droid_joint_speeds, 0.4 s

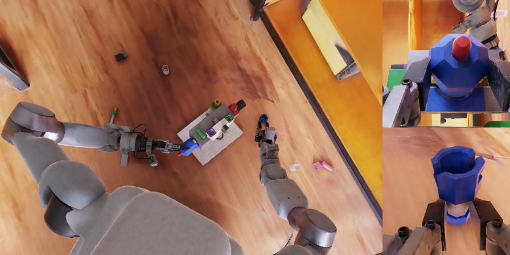R joints -27 65 -69 44 71 27 6, 565 -121 24, 77 39 -50, 46 -89 1, 21. L joints 40 -33 65 -77 61 -6 -64, 272 101 221, 36 -93 -1, 0 1 -100, 46. Camera 122 3 1427, 19 10 -98, 46 -89 0

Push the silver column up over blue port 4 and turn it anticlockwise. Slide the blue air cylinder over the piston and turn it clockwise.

[0.00, 0.00, 0.00, 0.00, 0.00, 0.00, 0.00, 1.00, -0.01, -0.02, 0.00, 0.01, -0.01, -0.01, 0.01, 1.00]
